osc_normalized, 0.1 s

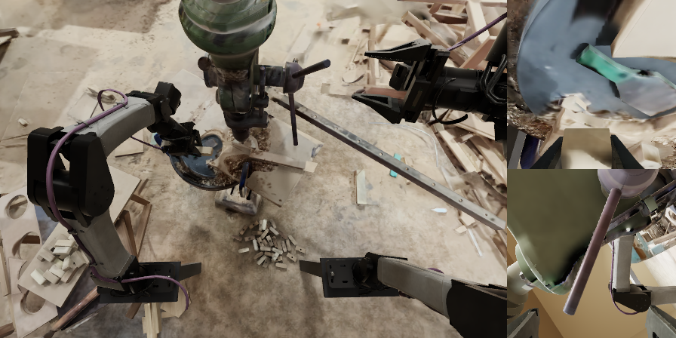R 326 -195 421, 38 90 -20, -53 3 -84, 61. L 373 164 43, -8 -41 -91, 99 -16 -1, 23. Camera 58 1 718, 35 -2 -94, -2 -100 1

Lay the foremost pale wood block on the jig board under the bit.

[0.000, 0.000, 0.000, 0.000, 0.000, 0.000, -0.36, 0.017, -0.058, -0.007, -0.009, 0.000, -0.015, 1.00]
